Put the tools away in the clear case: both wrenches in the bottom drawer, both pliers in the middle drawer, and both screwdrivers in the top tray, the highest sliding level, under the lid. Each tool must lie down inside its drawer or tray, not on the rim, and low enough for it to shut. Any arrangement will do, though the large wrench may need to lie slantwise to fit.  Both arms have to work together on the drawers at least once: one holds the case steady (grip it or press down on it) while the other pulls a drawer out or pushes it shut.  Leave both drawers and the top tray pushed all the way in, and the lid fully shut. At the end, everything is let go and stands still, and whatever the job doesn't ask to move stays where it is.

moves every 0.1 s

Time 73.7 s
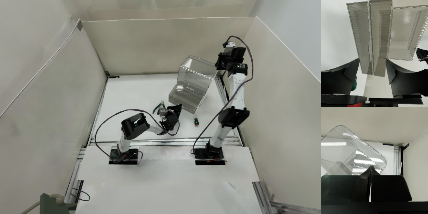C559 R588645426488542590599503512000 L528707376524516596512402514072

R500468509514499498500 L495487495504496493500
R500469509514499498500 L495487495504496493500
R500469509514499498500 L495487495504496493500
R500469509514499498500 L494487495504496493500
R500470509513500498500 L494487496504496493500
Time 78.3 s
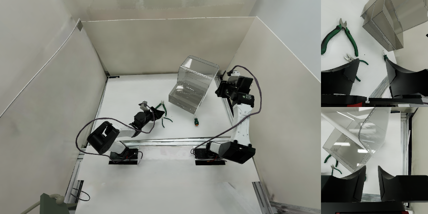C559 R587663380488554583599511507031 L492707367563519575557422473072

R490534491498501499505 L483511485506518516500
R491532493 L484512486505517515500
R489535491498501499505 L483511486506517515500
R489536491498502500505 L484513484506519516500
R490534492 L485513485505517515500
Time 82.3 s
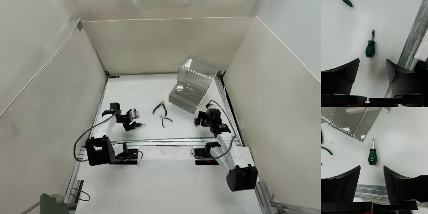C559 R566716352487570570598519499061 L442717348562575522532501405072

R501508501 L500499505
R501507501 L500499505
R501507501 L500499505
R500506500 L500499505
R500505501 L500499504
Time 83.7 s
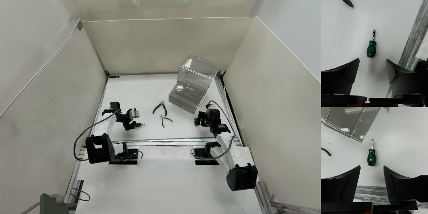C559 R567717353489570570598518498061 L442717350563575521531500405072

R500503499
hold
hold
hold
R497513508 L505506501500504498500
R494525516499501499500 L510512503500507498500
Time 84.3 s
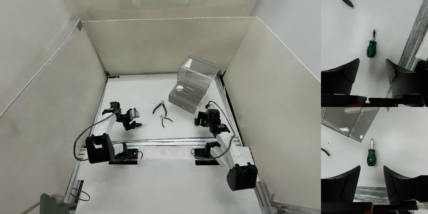C559 R566719353489570570598517499061 L442718350563575520531499405072

R493528518 L511515503500508498500
R494528515 L515519504500511498500
R496522512503503500500 L518522505502513497500
R496516511506503501500 L516528502501511497500
R495516509505502501500 L512532499502507496500
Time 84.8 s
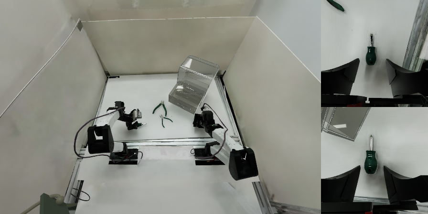C559 R564732355490574566599515498061 L446724351566575511519497402072

R497513508504502501500 L507532496502504497500
R497508508504502501500 L505531495501503498500
R499510501 L504526498502502498500
R500512496 L504522499502502498500
R501513492496501500500 L504517497
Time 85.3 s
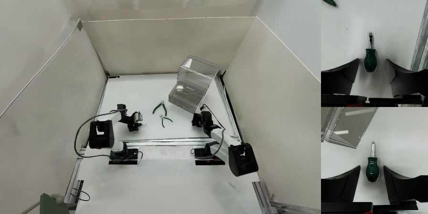C559 R563733359490568572599517498061 L447733352567574510517498402072

R501515490495501499500 L504514495
R501515488494500499460 L504512493
R502515487493500499460 L504511492
R502514487493500500460 L504510491499501498460
R501512488493500500467 L504509491499501498460
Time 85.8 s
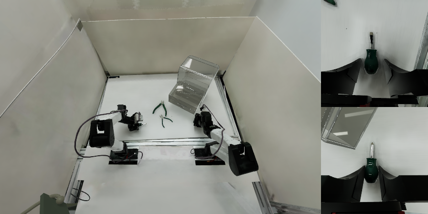C559 R563734360491568573599516497034 L447735352567574511517499401047

R501512488493500500466 L504508490498501498460
R501512488493500500466 L503508490498501499466
R501512488493500500490 L503508490498501499467
R501512488493500500490 L503508490498501499467
R501512488493500500490 L503508490498501499467
R502502491495500501490 L503508490
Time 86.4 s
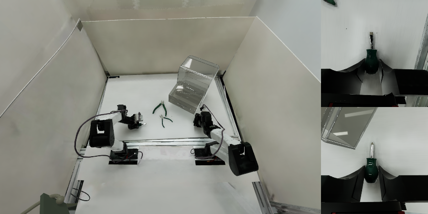C559 R563734360491568573599516497034 L447735352567573511517500401034

R502491494496500501490 L503508490
R510480488496500501490 L500498495498500501490
R517469485 L495488500499499503490
R521449489 L494466501499499504490
R517430498503498500490 L494444501500499504490
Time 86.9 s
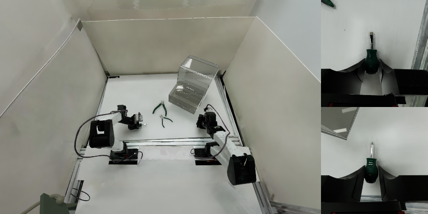C559 R569728354493572569598518492034 L447732351568573510517498401034

R512419503504495499490 L495425505502499504490
R511419502503495498490 L495418502501499504490
R512423498501495498490 L496422494497499503490
R512424496501495498490 L496426488494499503490
R508445497501495498490 L496449486494499503490
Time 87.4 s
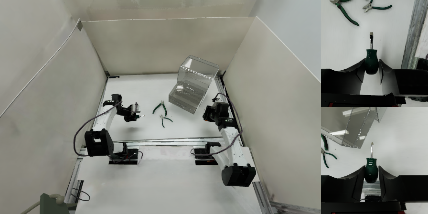C559 R574700355493572569598518492034 L447704356568572514517504401034

R503467497502495498490 L497470486495499503490
R499485497502495498490 L497488486495499503490
R500488500503496498490 L496493490497499503490
R501485505506496498490 L495493495499499503490
R501483507507496498490 L495492498501499503490
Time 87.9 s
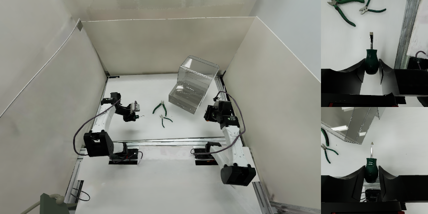C559 R574698352491575565598518493034 L447700352568573510517498401034

R502482509508497498490 L496492499501500503490
R502482509508497498490 L496492500502500503490
R502482509508498498490 L496492500502500503490
R502482509508498498490 L496492501502500503490
R502482509508498498490 L496492501502500503490
R502482509508498498490 L496492501502500503490
R502482509508498498490 L496492501502500503490
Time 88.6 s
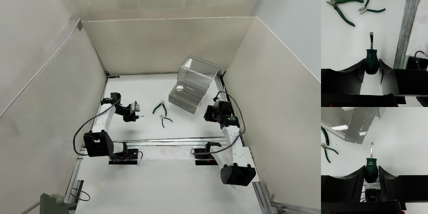C559 R574698352490575565598518494034 L447700352568573509517497401034

R502482509508498498490 L496492501502499503490
R502483509508498498490 L496492502503499503490
R501487507507499499490 L497493502503500503490
R501491506505499499490 L498495501502500502490
R501491506505499499490 L498495501
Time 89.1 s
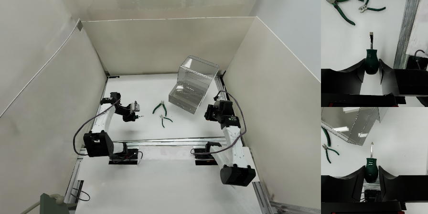C559 R574696353490573568598517496034 L447700352566574510517498401034

R501492506504500499490 L498495502
R501492506504500499490 L498495502
R501492506504500499490 L499495502
R501492506504500499490 L499494502
R501492506504500499490 L499495502
R501492506504500499490 L498495502
R501492506504500499490 L498495502
R501492505504500499490 L498495502
R501495504503500500490 L499495502
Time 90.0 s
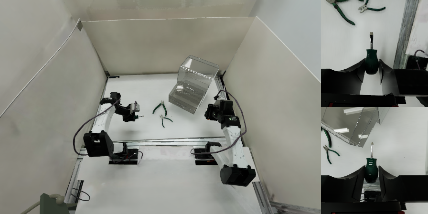C559 R574695354490572569598517496034 L447700352566574510517498401034

R500497502 L499495502
L499495502
L498495502
L498495502
L499495502
L499496501
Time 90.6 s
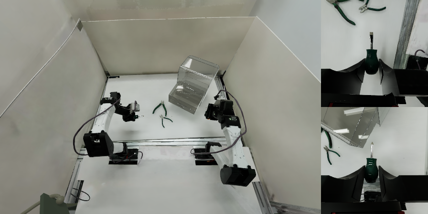C559 R574694354490571570598517496034 L446699352566574510517498401034

L499496501
R493491511502494497490 L499496501
R485484521504489495490 L499496501
R484482525504487494490 L499496501
R482482529505485493490 L499496501
R483483530504485491490 L499496501
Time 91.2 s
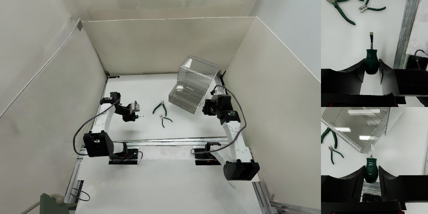C559 R569688361484568571599513510034 L446699352566574510517498401034

R484484527504487492490 L499496501
R481485531505485491490 L499497501
R481489532505484490490 L500498501
R484493526504486491490
R482498530505484491490
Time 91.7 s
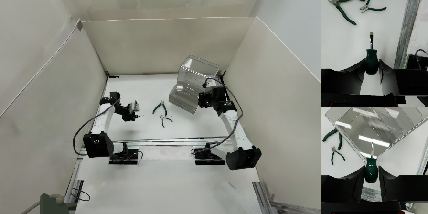C559 R562682373476566571596503529034 L446698352566575511517500401034

R480502532506482490490
R482503526505485492490
R478506530506483492490
R477509531507482492490
R480506526506485494490
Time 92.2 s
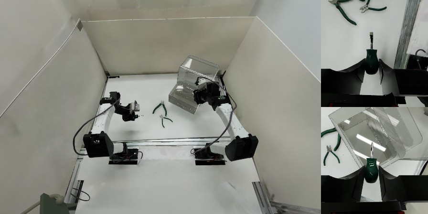C559 R556685383469565570588492546034 L446698352566575511517500401034

R480510527505484494490
R481511526506485494490
R484518527506486495490
R488527525504489496490
R494533520503492497490
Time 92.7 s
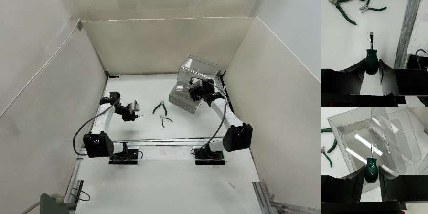C559 R551689393463562569580484557034 L446698352566575511517500401034

R499540515501495498490
R502541509499497499490 L513497507501494499490
R503538508 L526495514501489499490
R504530506 L530493516501487498490
R503528505 L533493521501482497490
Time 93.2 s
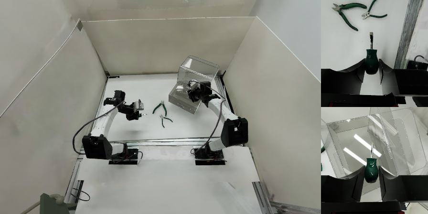C559 R551699397462561569578482559034 L454696354565574514520501402034

R503529503 L533496524500478497490
R503529502497499500490 L530498524499479498490
R502526499496499500490 L532498525500479497490
R501521497496499500490 L532498527500477497490
R500517495497499500490 L529499527500478497490
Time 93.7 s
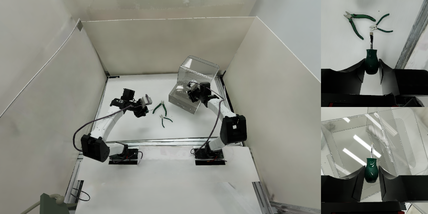C559 R552702400462561570578481559034 L467693360563573526538501408034

R501517494497499500514 L533498529500478497490
R501518493496499500500 L534496533501477497490
R501518492496499500500 L531493534503478497490
R501518492495499500507 L535488536505479496490
R502519491495499499505 L536486538506478496490
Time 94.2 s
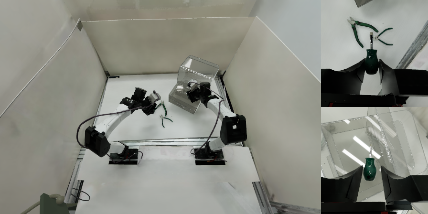C559 R552702400461559570578481560049 L479694365557574535555498416034

R502519491494500499500 L534487537505479496490
R502509491494500499500 L536488538505480496490
R502499491494500499500 L536489538505481496490
R502494491494500499500 L534489537506482496490
R499481487495500500500 L536489538506483496490
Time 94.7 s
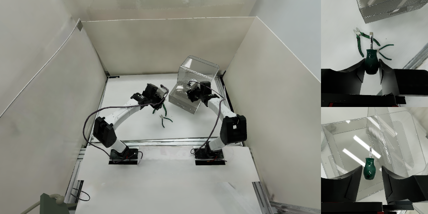C559 R552699400461560570578481560051 L493692374550574545568499427034

R496473481495500500500 L537489537506484496490
R495473477495500500500 L534489536505486496490
R493470469495500500500 L535490537505486496490
R490473463495501500500 L534492537504487497490
R490482461493501500500 L532493534504488497490
